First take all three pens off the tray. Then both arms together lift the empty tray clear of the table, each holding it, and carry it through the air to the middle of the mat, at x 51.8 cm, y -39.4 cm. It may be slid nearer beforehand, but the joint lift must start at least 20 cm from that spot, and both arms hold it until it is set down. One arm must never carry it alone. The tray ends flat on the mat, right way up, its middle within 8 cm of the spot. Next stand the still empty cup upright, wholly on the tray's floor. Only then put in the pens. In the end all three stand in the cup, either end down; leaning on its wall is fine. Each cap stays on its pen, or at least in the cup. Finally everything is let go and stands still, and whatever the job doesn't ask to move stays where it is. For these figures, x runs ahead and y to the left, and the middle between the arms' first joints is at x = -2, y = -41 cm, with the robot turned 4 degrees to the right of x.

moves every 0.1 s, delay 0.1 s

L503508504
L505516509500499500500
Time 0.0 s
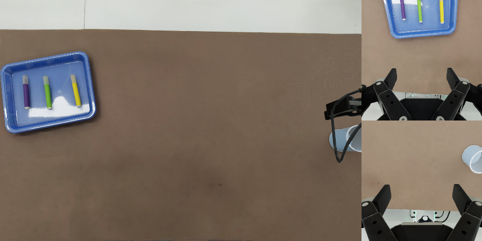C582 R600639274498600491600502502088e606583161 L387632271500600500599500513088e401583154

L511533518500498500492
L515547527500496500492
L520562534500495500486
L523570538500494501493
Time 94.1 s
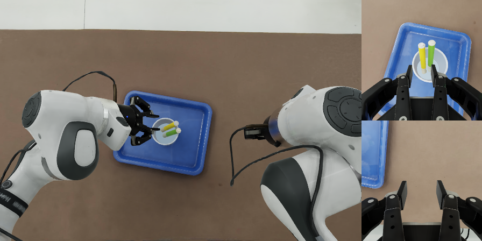C582 R558663264501600500600499507046e602582154 L479676273552585504505502400036e411586162

L413507480496498538507
L414517480496497539509
L413522480496497540500
L412522480497497541506
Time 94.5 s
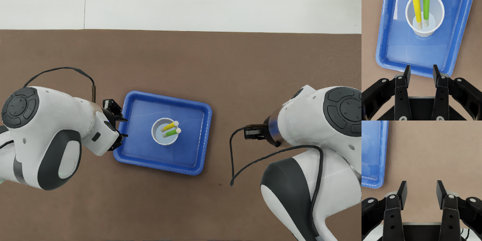C582 R558663264501600500600499507046e602582154 L455679269516599501504501400045e409584157

L411519481498497541500
L410517481498497541507
L411515481499497541500
L413516482499497541506
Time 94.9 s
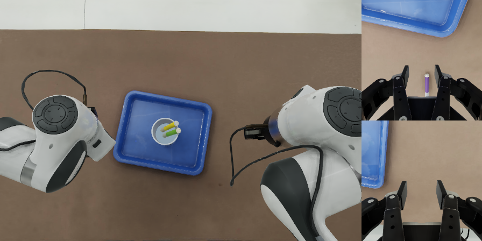C582 R558663264501600500600499507046e602582154 L430686263475597498504499400052e409584157

L415517483500497540500
L429526488500497534500
L442534492500497528500
L462540497501498518500
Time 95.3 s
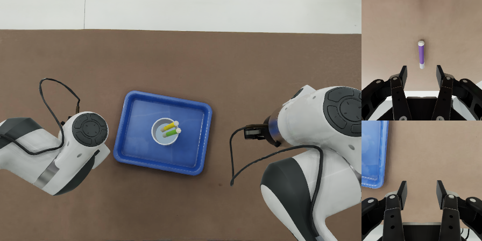C582 R558663264501600500600499507046e602582154 L409694258444583496505498400055e410585160

L476541501501498511500
L485537504502498507500
L489532507503499504500
L489526508504499504500
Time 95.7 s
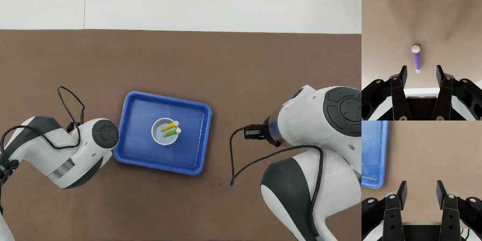C582 R558663264501600500600499507046e602582154 L405706256438578493506496400055e410587167

L489521508504499503500
L488517507504499503500
L488515507504499503500
L489510507504499503500
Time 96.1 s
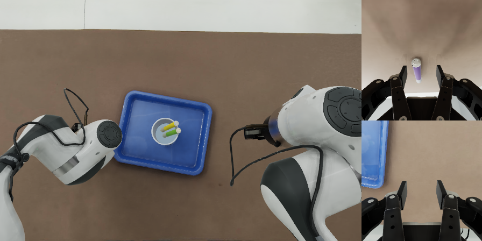C582 R558663264501600500600499507046e602582154 L405713256438578493506496400055e409589171

L490505507505499503500
L490502507505499503500
L490500507505499503500
L490499507504500503500
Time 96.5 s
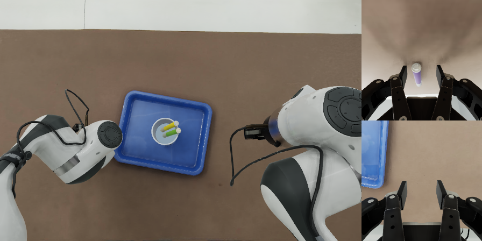C582 R558663264501600500600499507046e602582154 L405714256438578493506496400055e409589172

L490499507504500503500
L492500505503500502500
L494500504503499502500
L494500504503499502500
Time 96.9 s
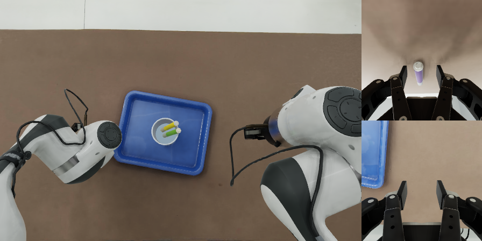C582 R558663264501600500600499507046e602582154 L404714257437578494506498400055e409589172

L494500504502499502500
L494500504502500502500
L494500504502500502500
L494500504
L494500503
L494500503
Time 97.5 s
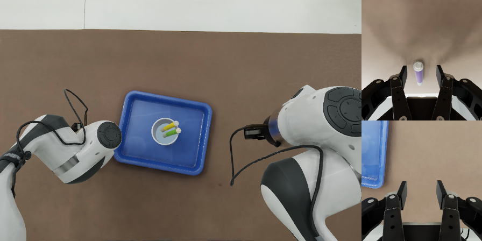C582 R558663264501600500600499507046e602582154 L403714257437577495506498400055e409589172

L496500503
L497500503
L497500503
L497500503
L497500503
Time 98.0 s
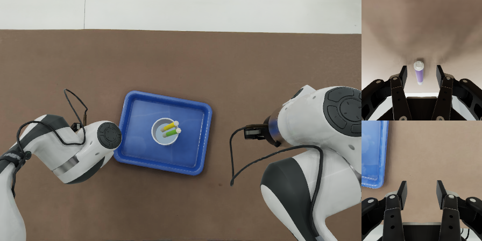C582 R558663264501600500600499507046e602582154 L403714257437577495506499400055e409589172

L497501502
L498501501
hold
hold
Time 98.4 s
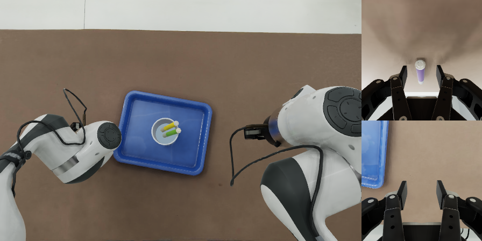C582 R558663264501600500600499507046e602582154 L402714258436577496506500400055e409590172

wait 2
L500502501500500500460
L500504503500500500460
L500504502500500500460
L500503502500500500462
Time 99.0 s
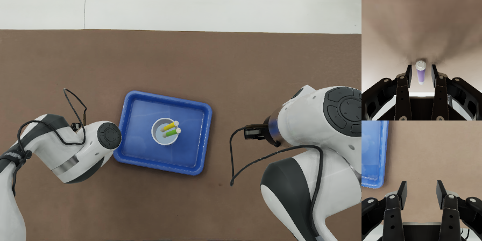C582 R558663264501600500600499507046e602582154 L402715258436577496506500400022e409590173

L500501502500500500479
L500501502500500500485
L500492501500500500485
L500482501500500500485
L503463500500500499490
L505443500500500498490
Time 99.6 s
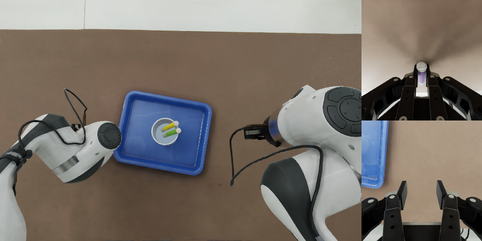C582 R558663264501600500600499507046e602582154 L402714259436577497506501400015e409589171

L521427498499500492490
L535418496499500485490
L554424496499500478490
L565434496499501472490
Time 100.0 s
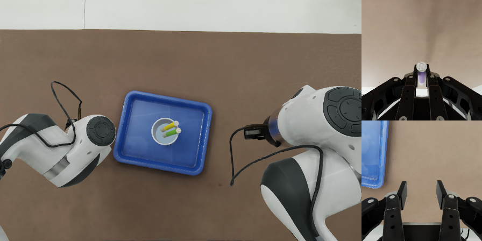C582 R558663264501600500600499507046e602582154 L410695261446584498507502400015e409586162

L573446496499501469490
L577453498499502468490
L580457501500502467490
L582457503500503466490
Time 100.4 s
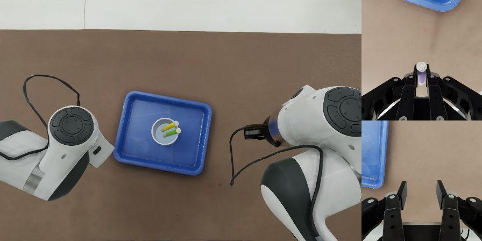C582 R558663264501600500600499507046e602582154 L432681261474597499509502400015e410583153

L583456504501503466490
L583455504501504465490
L584453503502504465490
L583452503502504465490
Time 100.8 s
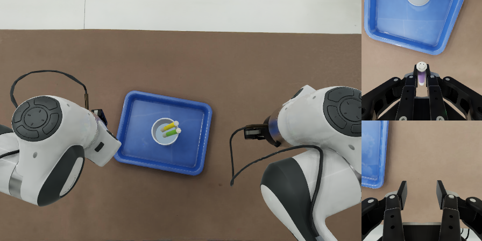C582 R558663264501600500600499507046e602582154 L455671263509600501510500401015e410583151

L583451502502504465490
L583451502503504466490
L578456502503504468490
L574461502503504469490
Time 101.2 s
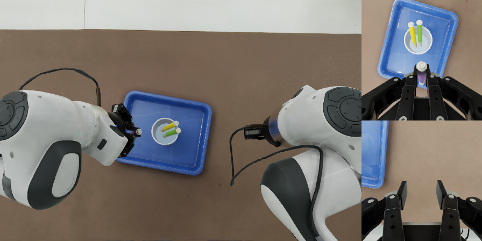C582 R558663264501600500600499507046e602582154 L478659265541591504510500401015e410583151

L559481501502504475490
L545500502502504481490
L530512501501504488490
L520516499501503492490
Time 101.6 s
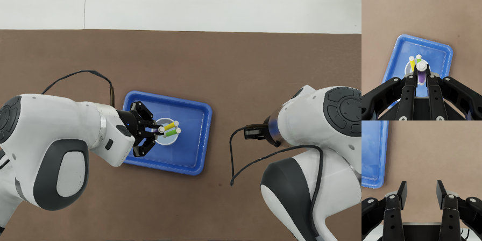C582 R558663264501600500600499507046e602582154 L491658266557582505510499400015e411583152

L515507498501503494490
L513498497502503495490
L512492496502503495490
L512490495502503495490
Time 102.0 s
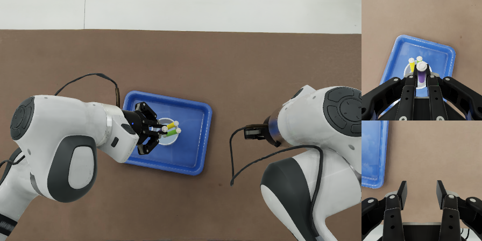C582 R558663264501600500600499507046e602582154 L492662267558581505510499401015e411584155

L512490495502503495490
L512490495502503495490
L512490494502504495490
L512490494502504495490
L511490494502504495490
L511490494502503495490
L511491494502503496490
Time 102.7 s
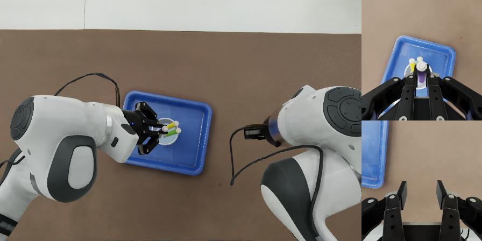C582 R558663264501600500600499507046e602582154 L492662267558581505510499400015e411584155

L511491494502503496490
L511491494502503496490
L511491494502503496490
L511491494502503496490
L511491494502503496490
L509492495501503496490
L505493496501502497490
L500494498
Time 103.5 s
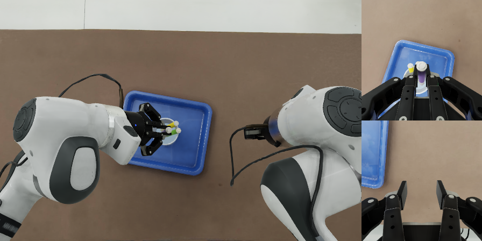C582 R558663264501600500600499507046e602582154 L495661266561579504507500400015e411584155

L499495499
L498496498
L499496498
L499496498
L499496498
L499496498
L499496498
L499496498
